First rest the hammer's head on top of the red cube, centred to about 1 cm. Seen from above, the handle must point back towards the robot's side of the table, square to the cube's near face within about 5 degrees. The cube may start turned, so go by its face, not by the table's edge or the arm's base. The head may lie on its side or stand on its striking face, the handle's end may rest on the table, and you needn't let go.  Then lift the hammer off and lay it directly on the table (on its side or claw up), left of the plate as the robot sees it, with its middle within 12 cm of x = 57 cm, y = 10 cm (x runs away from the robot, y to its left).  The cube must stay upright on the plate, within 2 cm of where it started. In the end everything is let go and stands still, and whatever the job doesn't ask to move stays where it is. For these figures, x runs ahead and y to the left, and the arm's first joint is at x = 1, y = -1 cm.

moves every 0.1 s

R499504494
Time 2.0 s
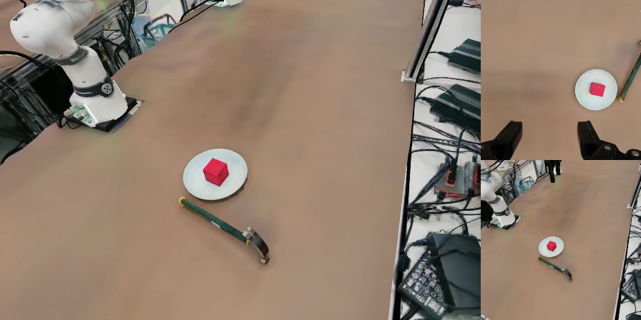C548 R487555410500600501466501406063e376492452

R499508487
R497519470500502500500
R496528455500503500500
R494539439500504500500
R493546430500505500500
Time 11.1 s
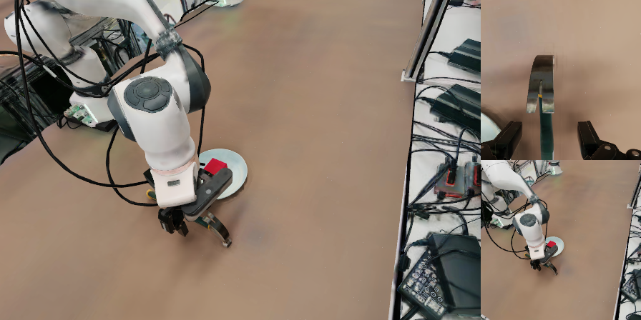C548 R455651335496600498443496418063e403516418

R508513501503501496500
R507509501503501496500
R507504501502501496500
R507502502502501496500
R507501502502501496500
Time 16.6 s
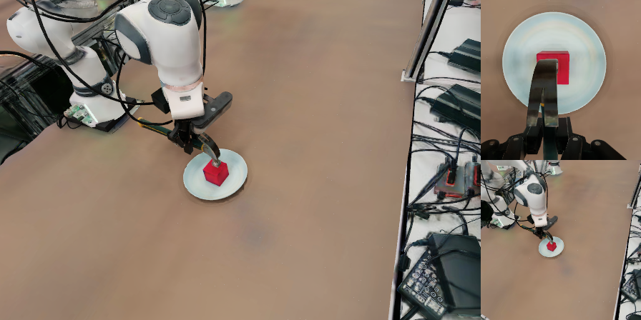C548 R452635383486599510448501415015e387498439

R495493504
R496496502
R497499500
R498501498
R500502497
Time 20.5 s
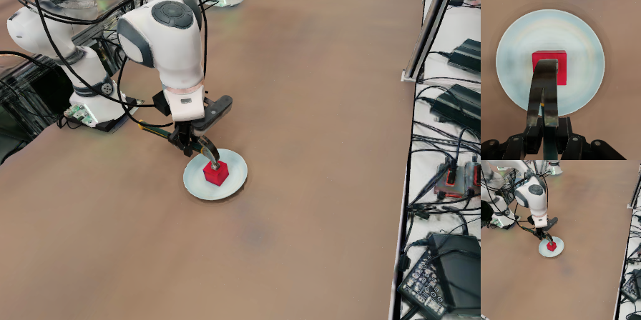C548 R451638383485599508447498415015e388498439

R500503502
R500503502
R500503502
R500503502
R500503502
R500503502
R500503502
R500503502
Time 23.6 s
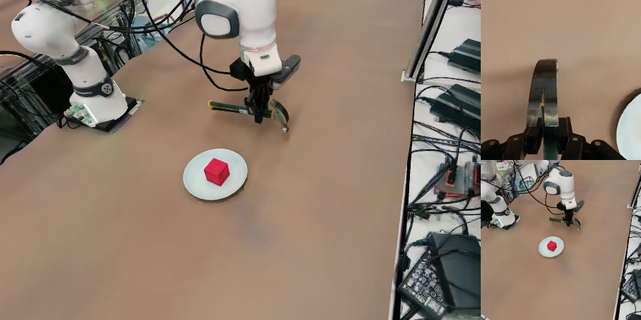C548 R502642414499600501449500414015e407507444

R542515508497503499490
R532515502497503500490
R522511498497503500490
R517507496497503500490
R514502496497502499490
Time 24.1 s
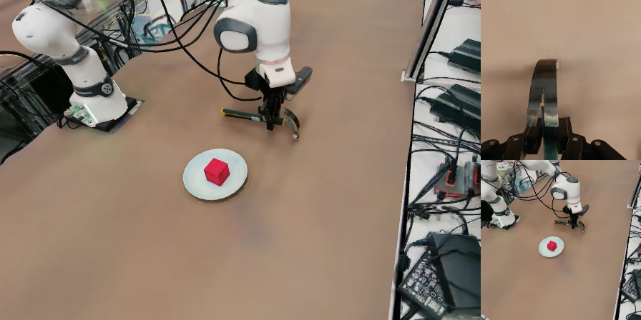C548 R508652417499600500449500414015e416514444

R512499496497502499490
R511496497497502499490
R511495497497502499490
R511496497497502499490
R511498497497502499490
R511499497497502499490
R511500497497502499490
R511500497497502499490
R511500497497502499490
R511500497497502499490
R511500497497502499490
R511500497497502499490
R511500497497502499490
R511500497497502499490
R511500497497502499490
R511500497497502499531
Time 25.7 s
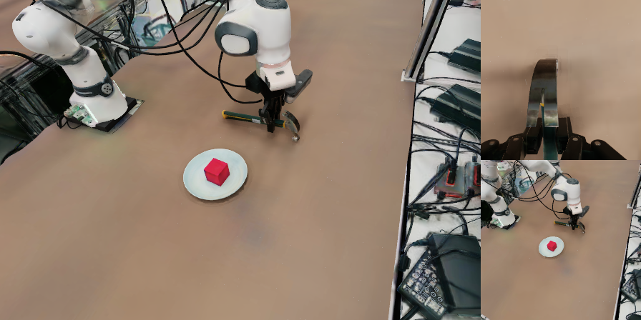C548 R509654417499600500449500414015e417516443

R511500497497502499531
R511500497497502499531
R509499497497502500524
R507496498498501501515
R504494498498501501506
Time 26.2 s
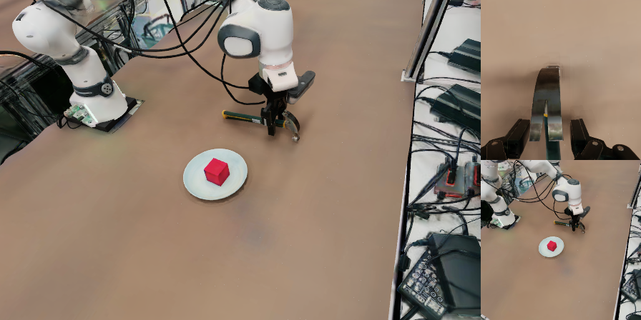C548 R511656416501600499447499415046e418517443

R501494498
R497496499
R495497500
R495498500
R496498500
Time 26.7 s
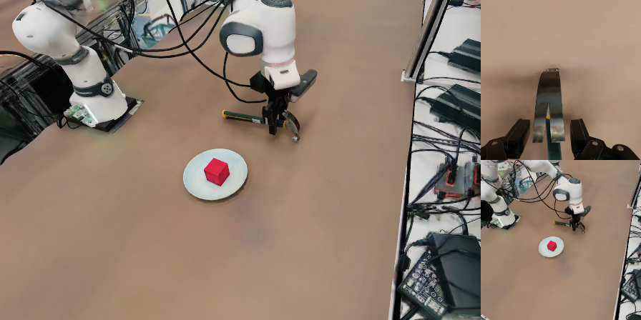C548 R512655416500600498447498415046e419517444

R497498500
R498498500
R498492500500500500511
R498486500500500500511
R499470499500500500516
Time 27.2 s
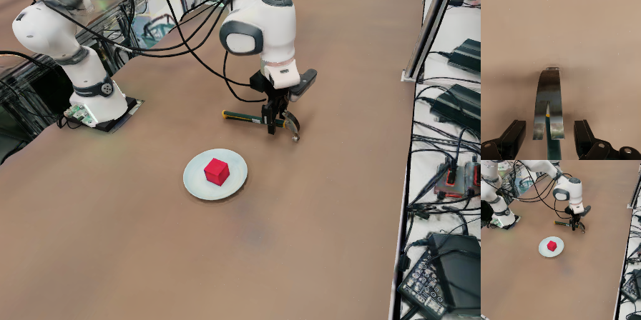C548 R512654416499600498447498415055e418517444

R499455500500500500508
R498443500500500499506
R498438500
R496444500
R496453500
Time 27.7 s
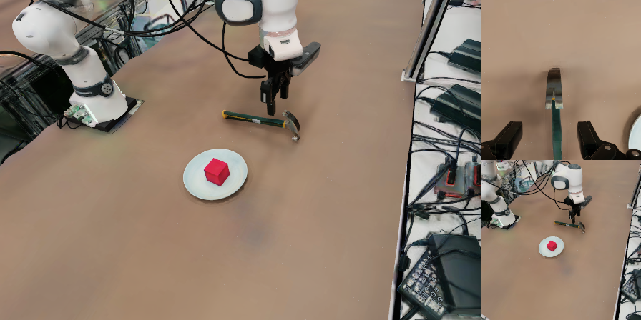C548 R512634416500600498447498415063e410509445

R496468500
R497480499
R498491499
R499497499
hold
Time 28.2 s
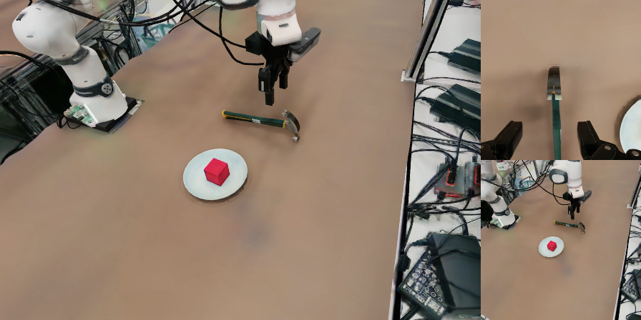C548 R512627416500600498447498415063e407506446

hold
hold
hold
hold
hold
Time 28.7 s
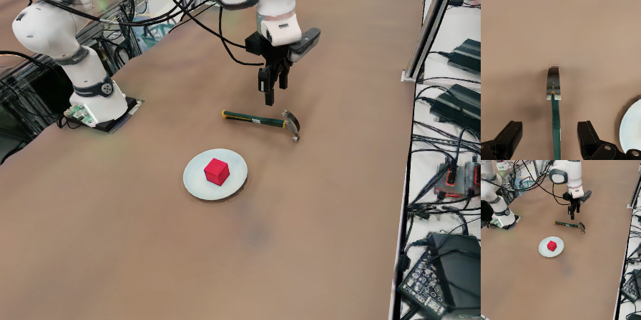C548 R511627416500600498447498415063e407506446

hold
hold
hold
hold
hold
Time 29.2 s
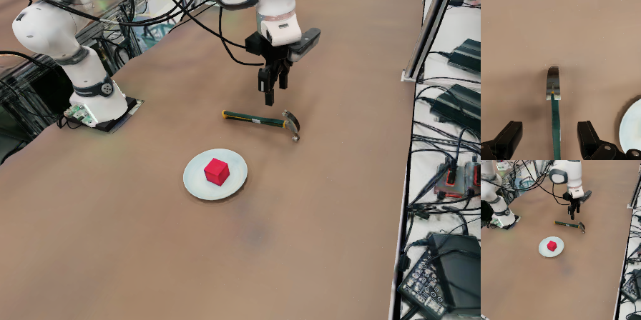C548 R511627416500600498447498415063e407506446

done
